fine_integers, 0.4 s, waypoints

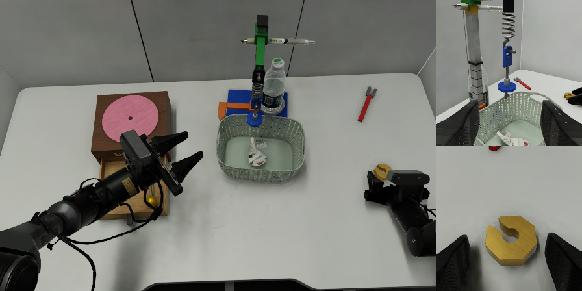R 385 -393 13, 87 2 -49, 1 -100 -2, 59. L 370 75 229, 55 -83 -4, -84 -55 1, 47. Camera 11 6 880, 48 2 -88, -2 -100 -3
38455,-39329,1270,-26858,23,-15809,5856,36966,7491,22857,16658,-8905,15893,4748

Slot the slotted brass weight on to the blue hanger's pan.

39220,-39550,1411,-26854,-67,-16018,4952,36966,7492,22866,16658,-8905,15893,4784
